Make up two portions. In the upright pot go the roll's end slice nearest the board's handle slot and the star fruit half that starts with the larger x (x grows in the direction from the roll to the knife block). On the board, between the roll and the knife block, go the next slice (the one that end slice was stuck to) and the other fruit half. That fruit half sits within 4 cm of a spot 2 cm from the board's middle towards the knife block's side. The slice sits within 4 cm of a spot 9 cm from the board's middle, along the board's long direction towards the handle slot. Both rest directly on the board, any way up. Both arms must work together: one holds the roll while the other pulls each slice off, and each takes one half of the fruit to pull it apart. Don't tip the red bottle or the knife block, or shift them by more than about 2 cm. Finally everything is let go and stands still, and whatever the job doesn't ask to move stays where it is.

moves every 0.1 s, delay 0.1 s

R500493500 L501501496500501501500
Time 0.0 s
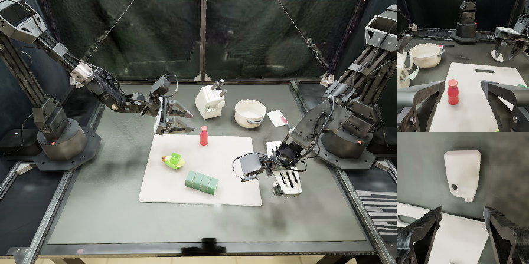C544 R552654344494599513511513401055 L495630387593535505493504600054

R500486500 L501502491500503502500
R490473499501502505500 L503504479500506504500
R480462497501504510500 L506504468501510505500
R465466494502508519500 L509504455501514506500
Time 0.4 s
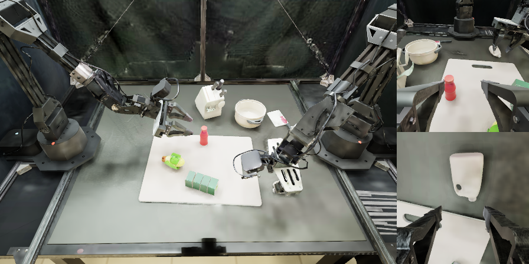C544 R551649345493599515508516402055 L495632381591541500499504600054

R455476492502511526500 L511504449501515507500
R447482491501512530500 L511505445503516508500
R443485490500512531500 L511505444503516508500
R441486491497511531500 L511505446504515508500
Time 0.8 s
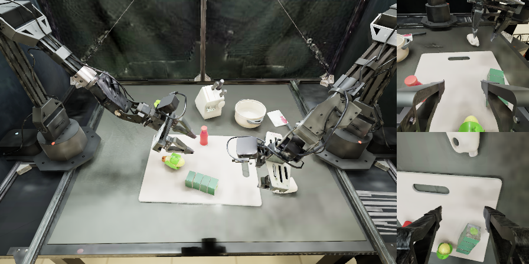C544 R535644344466591522484517403055 L497637364584551485517502599054

R440486491495511531500 L512504449504514507500
R444490492494509528500 L512507459504511506500
R448495493494507524500 L513510470505508506500
R463502496495504517500 L512509482504504505500
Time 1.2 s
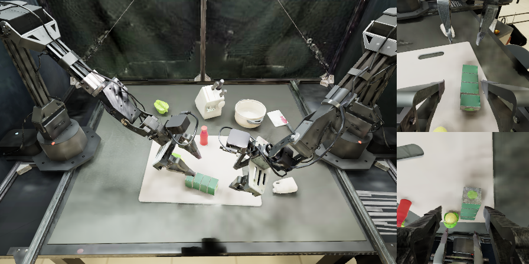C544 R519642343444579523468505405055 L499641351577560477529499596054

R474506499497502511500 L510506488502502503500
R485502500499501506500 L508499493
R492498499500500503500 L507495495
R495495499 L506492495
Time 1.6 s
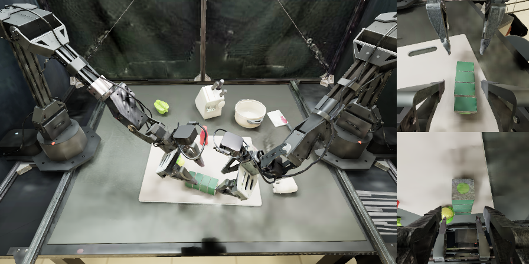C544 R512645342436574523465499406055 L500645348573565478531498595054

R495494500 L506491495
R495494499 L506491495
R495494500 L505492495
R495494500 L505492495
R495494499 L505492495
R495494499 L505491495
R495493499 L505491495
R495493499 L506491495
R495493499 L504493496
R495493499 L503495497
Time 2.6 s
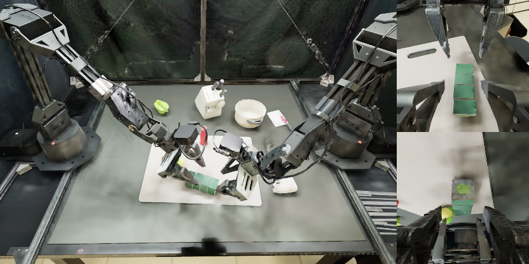C544 R511645342436573523466499406055 L501645347573564477532498595054

R497494499 L503495498
R498496500 L503495498
R499497500 L502495498
R499498500 L502496498
R499498500 L502496498
R500498499 L502496498
R500498499 L502496498
R500498499 L502496498
R500498499 L502496498
R500498499 L502496499
R500498499 L501497499
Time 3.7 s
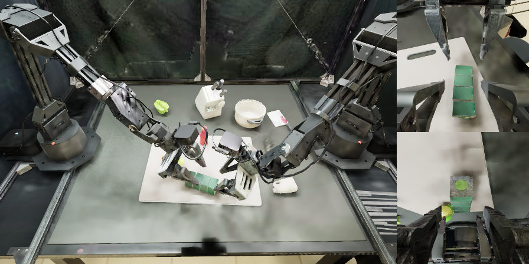C544 R510644342435573523465498406055 L501644347573564477532498595054

L501498500
R499498500 L501497500
R499498501 L501498500
L501498500
L501498500
L501498500
L501497500
L501498500
L501498500
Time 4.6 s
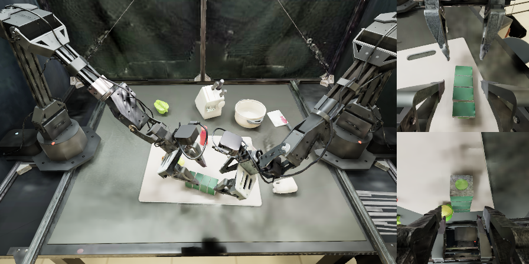C544 R510644342435573522465498406055 L501644347573564477532498595054

L501498500
L501498500
R499506500 L503504499
R498513502 L505510498500501500500
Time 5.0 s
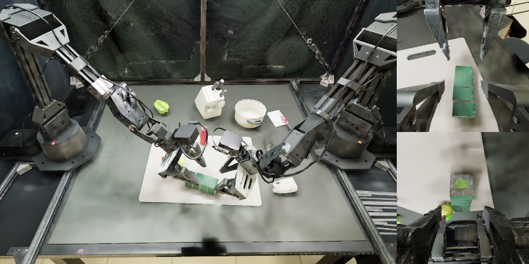C544 R510644342435572522465497406055 L502644347574564477532498595054

R496521503 L505518497
R496529505 L506522497
R498530505 L507522497
R499530505501501497500 L507520496500501501500
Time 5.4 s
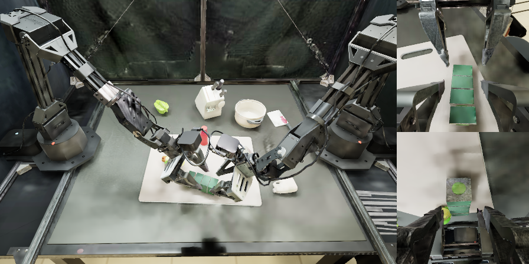C544 R507648342434572521465496406055 L504650346573564476532498595054

R501522505501501497500 L504513498
R503514504 L501505500
R503509503502500498460 L500501501500500500460
R503508502501500498460 L500501501499499500460
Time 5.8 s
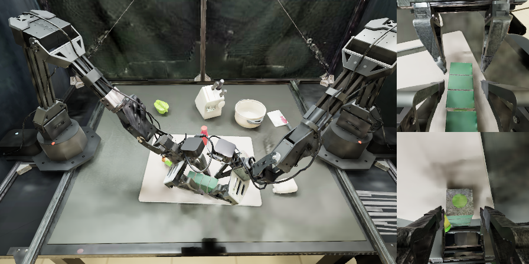C544 R507652343434572522465496407048 L505653345573564475534498594048

R503508502501500498460 L500501501500499500460
R503508502501500498465 L500502501500500500464
R503508502502500498465 L500501501500500500464
R503508502502500498465 L500501501499500500464
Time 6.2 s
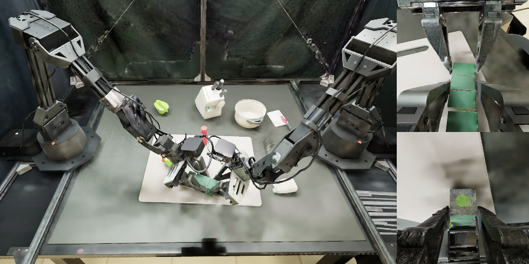C544 R507652343434572522465496407036 L505653345573564476533498594036

R507508500 L500502502
R511508500 L500504502
R518498497 L500504501
R524489495 L499504502
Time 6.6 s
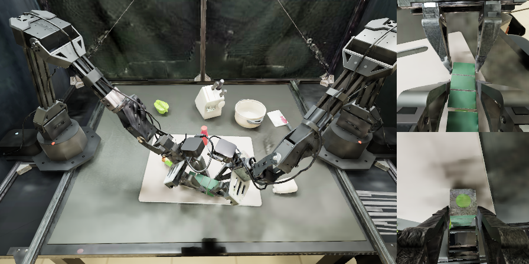C544 R508651343435572522464496407036 L505653345573563475534498594036

R525482494 L497505502
R521479494501499500490 L494508501
R514490499 L495506501
R509499501 L495506501
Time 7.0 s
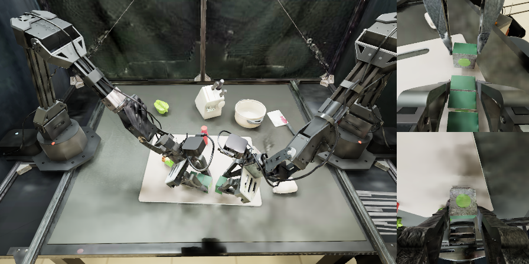C544 R513644341434572522464495407036 L506653345574563475534498594036

R507505500 L495506502
R507505500 L495506502
R506505500 L495505502
R506505500 L495506501
R506505500 L495506502
R506505500 L495506502
R506505500 L495505501
R505504500 L495506502
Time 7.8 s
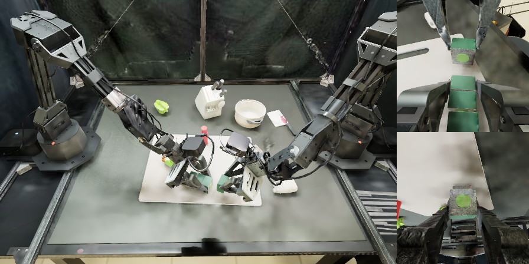C544 R514644341435572523464496407036 L506653345574563475534498594036

R503503500 L496505502
R502502501 L496505502
L496505502
L496505502
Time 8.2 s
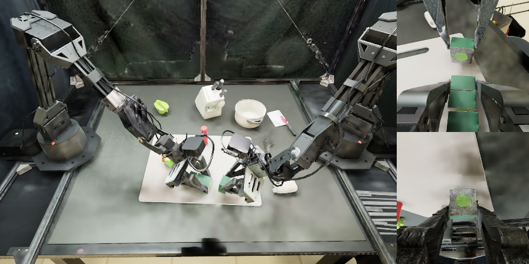C544 R515645341435572523464497407036 L506653345573563475533499594036

L496505502
L497504501
L496505501
L496505502
L497505501
L497504502
L497504502
R501498507500498500490 L496505502501500501514
R504497515500496500490 L497504501501500501512
R508493535500493501490 L496504501501500501511
R511491553499492502490 L496504501
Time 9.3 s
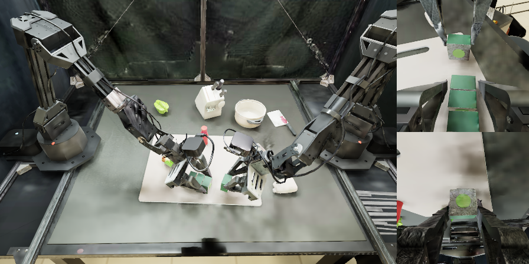C544 R518644345433572519470497405036 L506653345573563475533499594046

R514490565499493503490 L492504503
R517490569498493504490 L488503504
R518490569498495504490 L485500505
R519491569499496504490 L485497505
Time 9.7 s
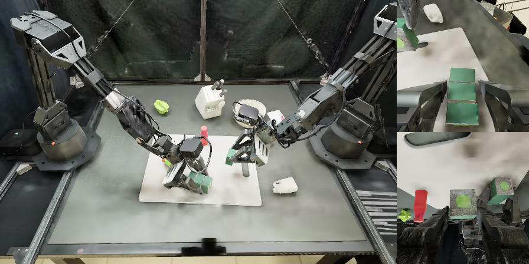C544 R523638367428568511478493403036 L502655346572565476533499594047

R520493569499499504490 L491494503
R521494569500501503490 L496495502
R521494569501503502490 L499495500500501499460
R520494568501504501490 L499495500500501499460
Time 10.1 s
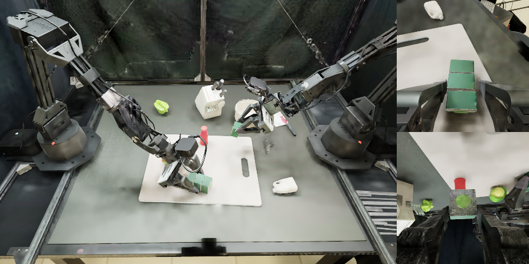C544 R530633392423563511480493402036 L501655346572565475534498594036

R520495569501506500490 L499495501500500499465
R519495564501506499490 L500495501499500499465
R514499544501504497490 L499495501500500499465
R512500541502501494490 L500495502
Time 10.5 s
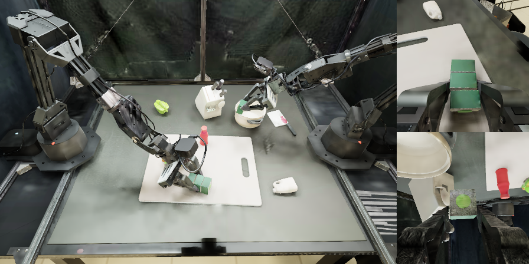C544 R537631413424562518473494404036 L500655346572565475534499594036

R510497547502500494490 L500495502
R508506541499500493490 L500496501
R504516525497498492490 L500497501
R498513509497497494490 L500496501
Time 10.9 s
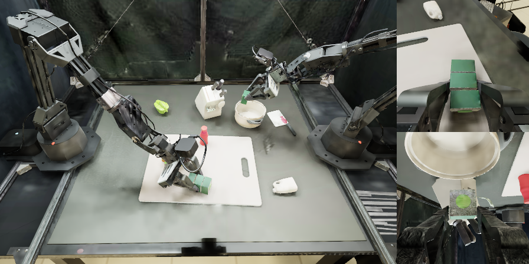C544 R541631424428567518474498403036 L500655346572565475534499594036

R497507505498499497490 L500496501
R497503506 L499497501
R497503505498502500490 L499497501
R497502505498502500490 L499497501
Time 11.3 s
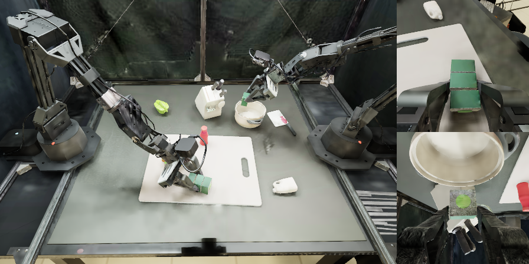C544 R541633424430569515477498403036 L501655346572565475534499594036

R497502505 L499497501
R497502505 L499497501
R497502505 L499497501
R497502505498502500490 L499498501
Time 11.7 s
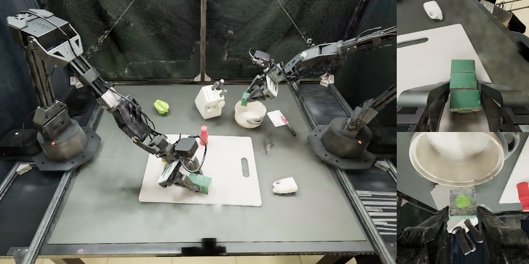C544 R541633424430569515478498403036 L501655346572565475534499594036

R497502505 L499498501
R497502505 L499497501
R497502505498502500490 L499498501
R497502505498502500490 L499498501
R498502504 L499498501
R498501504 L499498501
R498501503 L499497501
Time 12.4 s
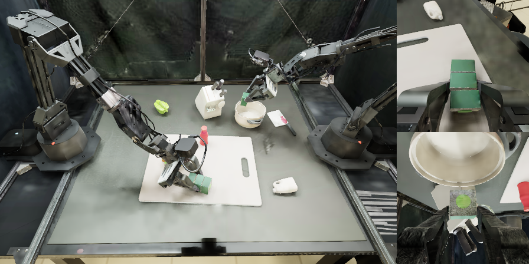C544 R540634425430570515477497403036 L501655346572565475534498594036

R498501503 L499497501
R498501504 L500497501
R498501503 L500497501
R498501503 L500497501
R498501503 L500497501
R498502503 L500498501
R498502503 L500497501
R498502503 L500497501
R498509503498502499490 L500497501
R498515504 L500498501
R499524504498502498490 L501497501
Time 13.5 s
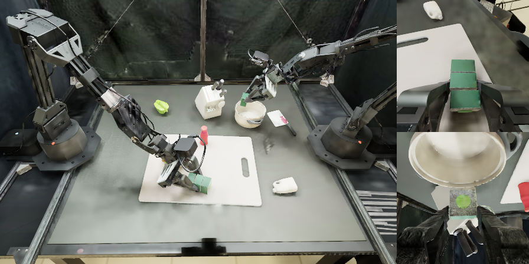C544 R540634425430570515477497403036 L500655346572565475534498594036

R501530503497503496490 L501497501
R502534502496504495490 L501497501
R503535501497504494490 L501497501
R502532500498504494490 L501497501
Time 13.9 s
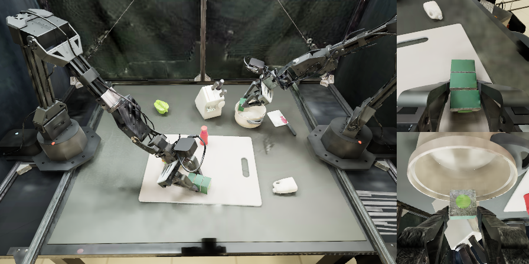C544 R539644427433572516475498403036 L500655346572564475534498594036

R502530497497503494490 L501498501
R502520496497502496490
R503512496498501498490
R502508496498500499514
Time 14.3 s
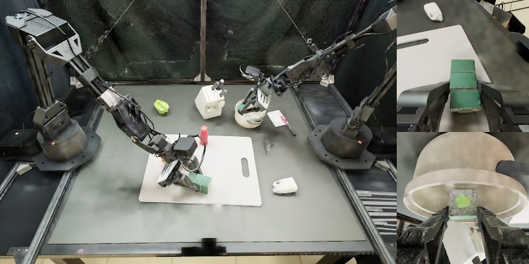C544 R539649428436575518473499404036 L500655346573564475534498594036

R502507496498500499510
R503507496498500498508
R502506497
R502506496
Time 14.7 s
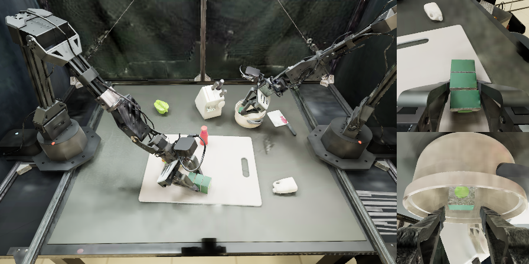C544 R539650428436575517473499404045 L500655346572564475534498594036

R502506496
R501497497498500501500
R501490497498500502500
R500473490500499506500
